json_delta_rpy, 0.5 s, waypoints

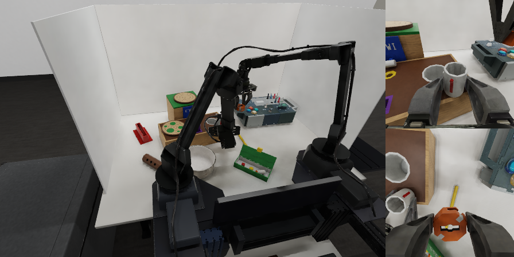R 372 -91 186, 0 0 -100, 22 -97 0, 45. L 345 8 110, 96 -19 -18, -19 -98 1, 37. Camera -402 323 664, 79 -17 -59, -21 -98 0

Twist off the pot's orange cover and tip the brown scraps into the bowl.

{"right": {"position": {"x": 0.2, "y": -71.7, "z": 0.6}, "rotation": {"roll": 0.1, "pitch": 0.4, "yaw": -0.3}, "grip": 0.00}, "left": {"position": {"x": -35.0, "y": 20.7, "z": 9.7}, "rotation": {"roll": -0.3, "pitch": -0.3, "yaw": 6.8}, "grip": 0.00}}
